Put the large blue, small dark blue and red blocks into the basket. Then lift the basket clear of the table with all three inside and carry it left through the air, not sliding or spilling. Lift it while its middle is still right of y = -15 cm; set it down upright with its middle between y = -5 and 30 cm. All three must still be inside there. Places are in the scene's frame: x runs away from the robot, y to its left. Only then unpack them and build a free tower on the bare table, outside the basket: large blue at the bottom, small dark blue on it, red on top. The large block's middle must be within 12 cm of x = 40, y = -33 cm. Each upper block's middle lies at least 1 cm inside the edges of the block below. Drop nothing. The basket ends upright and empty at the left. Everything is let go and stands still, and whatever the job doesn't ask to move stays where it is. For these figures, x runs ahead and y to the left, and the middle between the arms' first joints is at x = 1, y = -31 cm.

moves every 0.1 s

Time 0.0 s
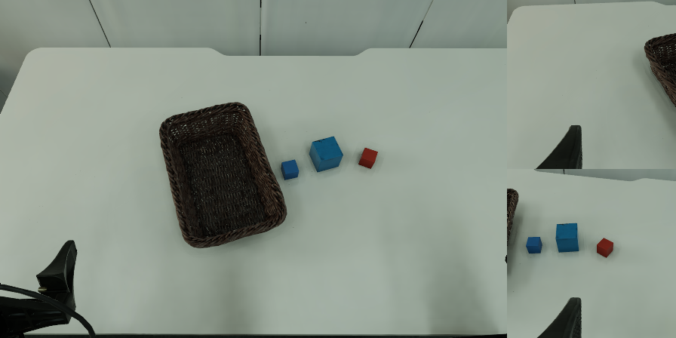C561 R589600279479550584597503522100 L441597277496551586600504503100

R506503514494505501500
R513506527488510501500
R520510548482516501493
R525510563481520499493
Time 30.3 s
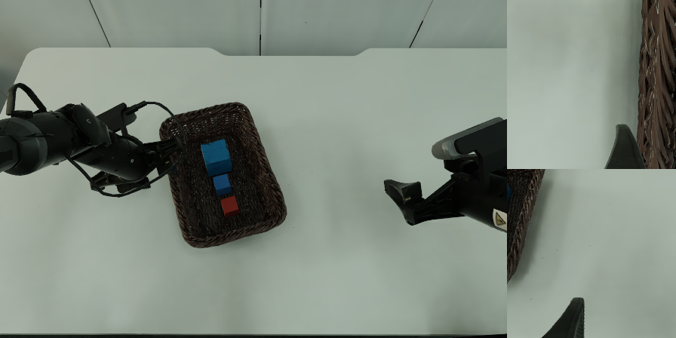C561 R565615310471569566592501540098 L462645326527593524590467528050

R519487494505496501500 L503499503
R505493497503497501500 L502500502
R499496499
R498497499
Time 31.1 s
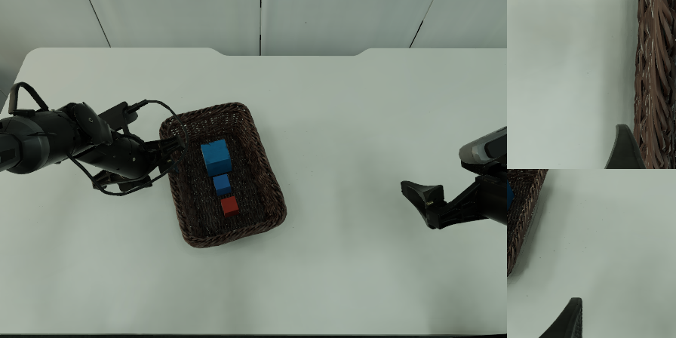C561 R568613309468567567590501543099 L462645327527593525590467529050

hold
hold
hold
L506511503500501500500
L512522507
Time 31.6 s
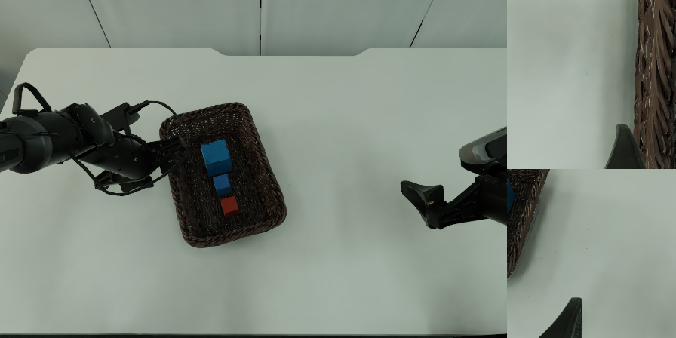C561 R568613309467566567590501543099 L463647327527593524590467529050

L515533508
L516538507
L512533505
L508526502
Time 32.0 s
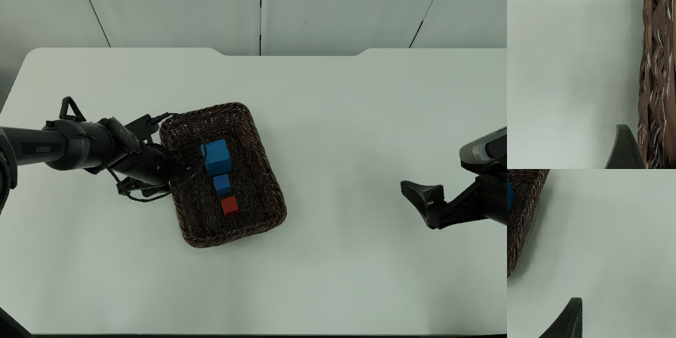C561 R568613309467566567590501543099 L468657330527593524590466529050

L504515499
L501508497
L499504495
L499503495
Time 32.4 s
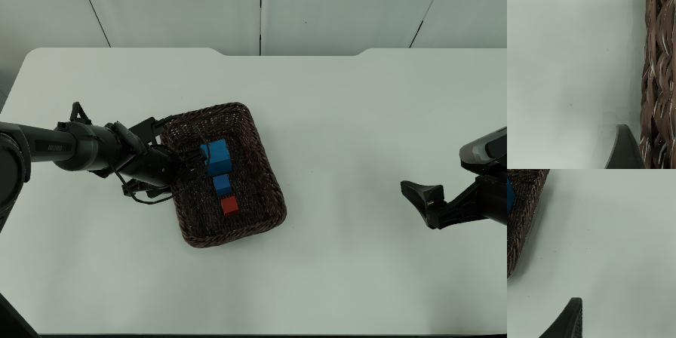C561 R568613309467566567590501543099 L469660331527593526590466529050

L499503494
L499503494
L499502495
L499501497
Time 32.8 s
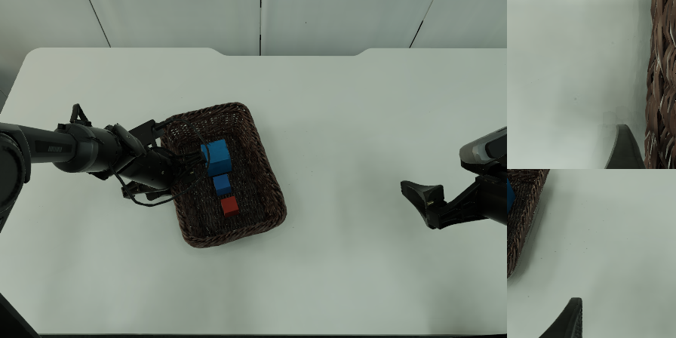C561 R568613309467566567590501543099 L469661330527593525590466528050

hold
hold
hold
L500500500500501500460
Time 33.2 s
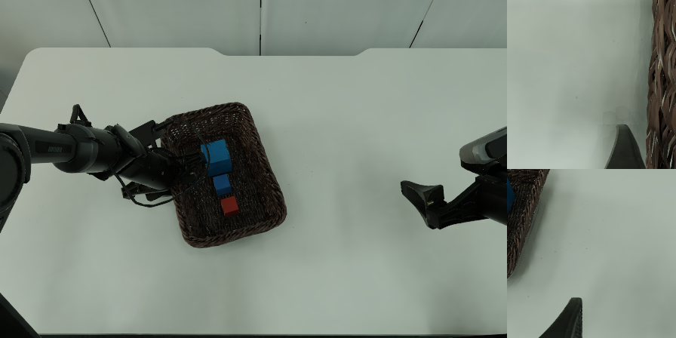C561 R568613309467566567590501543099 L469661330527593524590467528042

L500499500500501500460
L500500500500500500466
L500500500500500500486
L500499500500500500491
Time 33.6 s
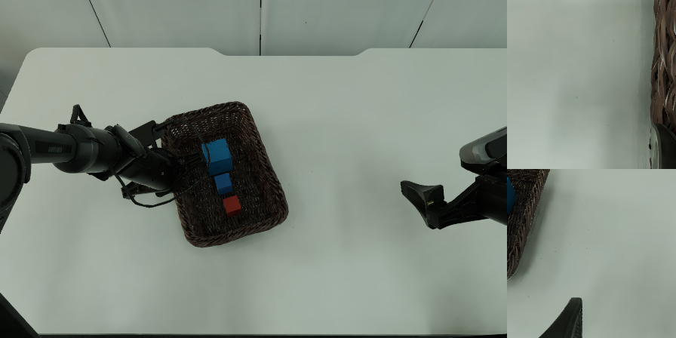C561 R568613309467566567590501543099 L469661330527593524590467527011

L500499501500500499491
L500499501500500499491
L500489500
L500478500
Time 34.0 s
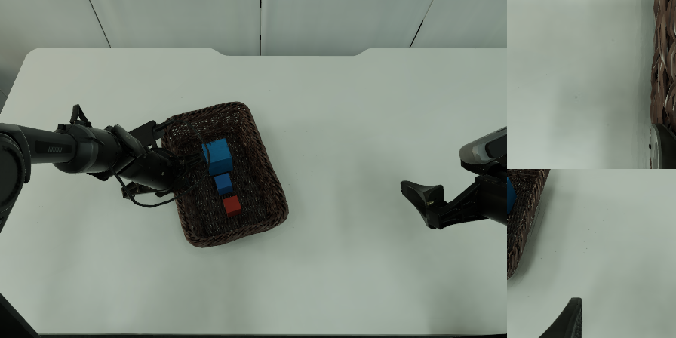C561 R568613309467566567590501543099 L469661329527593524590467527011

L499465501
L499456503
L489458507
L479464508
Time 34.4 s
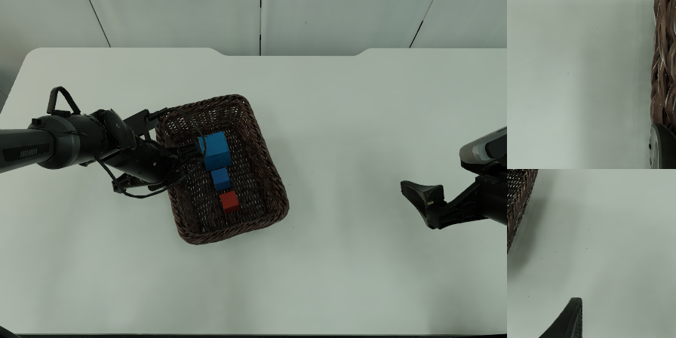C561 R568613309467566567590501543099 L468651328528594521590467528011

L461475508503499500491
L449482508503499500491
L439487508503501500491
L435488508504501500491
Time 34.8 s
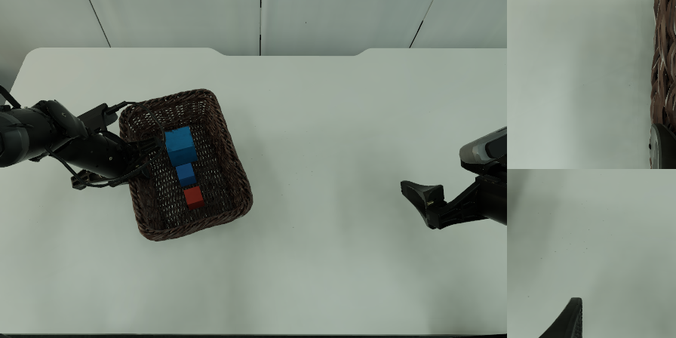C561 R568613309467566567590501543099 L450648328527594522590468529011

L434489509504501499491
L434491508503501499491
L442497507
L450501505
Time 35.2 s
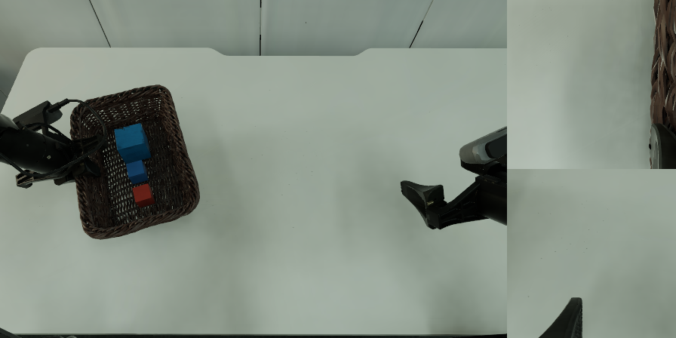C561 R568613309467566567590501543099 L428647328526594523590467529011

L466512504
L478520504
L490526504
L494529506
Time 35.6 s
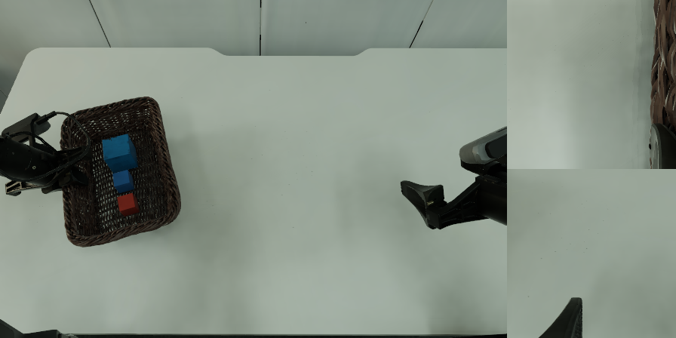C561 R568613309467566567590501543099 L422654327529593522590466527011

L497524506503498500491
L497519504
L498509503
L499502503
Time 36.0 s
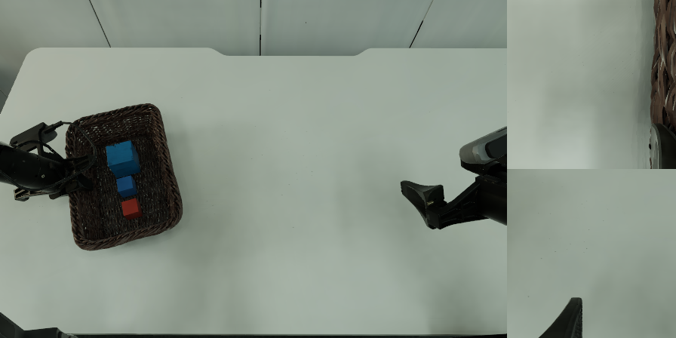C561 R568613309467566567590501543099 L421661328528593524590466526011

L499500502
hold
hold
hold
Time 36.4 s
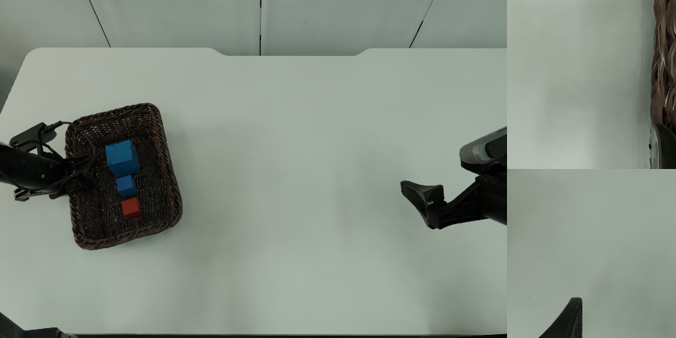C561 R568613309467566567590501543099 L421661329528593524590466527011

hold
hold
hold
hold
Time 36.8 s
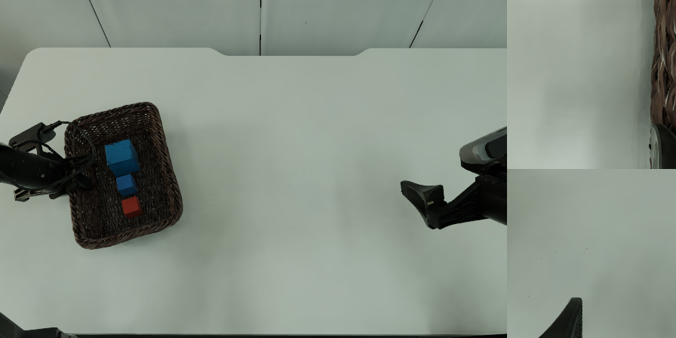C561 R568613309467566567590501543099 L420661329528593525590466528011

hold
L500499500500501500539
L500499500500501500539
L500499500500501500528
L500500500500501500509
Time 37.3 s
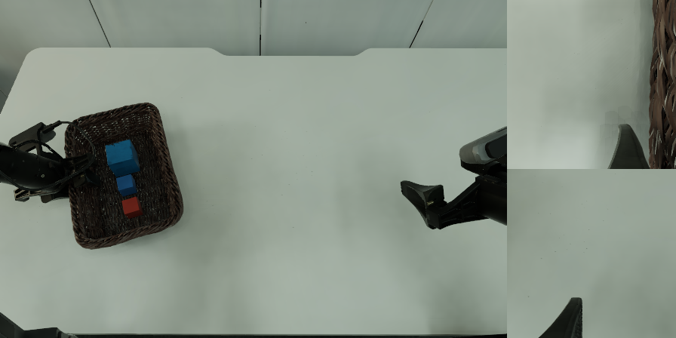C561 R568613309467566567590501543099 L420661329528593525590466528047

hold
hold
hold
L496486499
L491473497
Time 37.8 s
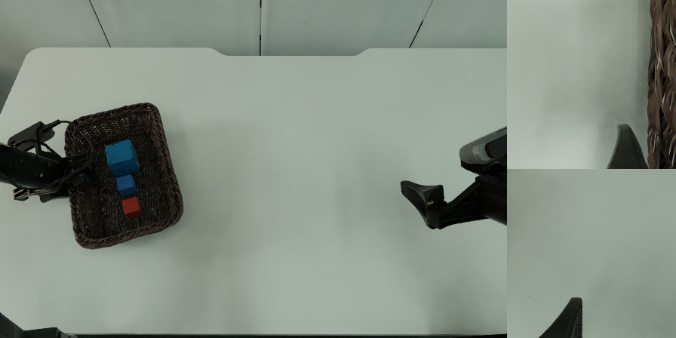C561 R568613309467566567590501543099 L420661329528593525590465527048

L486458496499500502500
L482449495499500504500
L490455497499499508500
L499464500499499512500
